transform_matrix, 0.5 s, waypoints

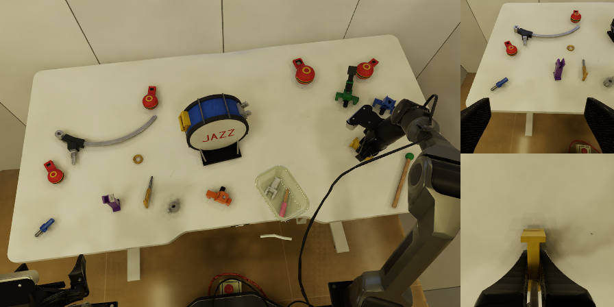R 381 -409 17, 12 12 -99, 65 -76 -1, 10. L 98 316 202, 81 8 -59, 8 -100 -2, 100. Camera -7 -15 868, 43 -3 -90, -7 -100 -1
right matrix: 0.750 0.651 0.116 0.381 0.641 -0.759 0.115 -0.409 0.163 -0.012 -0.987 0.017; gripper: 0.010
left matrix: 0.586 0.083 0.806 0.098 0.033 -0.996 0.079 0.316 0.809 -0.020 -0.587 0.202; gripper: 0.100

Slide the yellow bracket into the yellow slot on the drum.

right matrix: 0.755 0.642 0.129 0.376 0.631 -0.766 0.123 -0.400 0.178 -0.012 -0.984 0.044; gripper: 0.000
left matrix: 0.586 0.083 0.806 0.098 0.033 -0.996 0.079 0.316 0.810 -0.020 -0.586 0.202
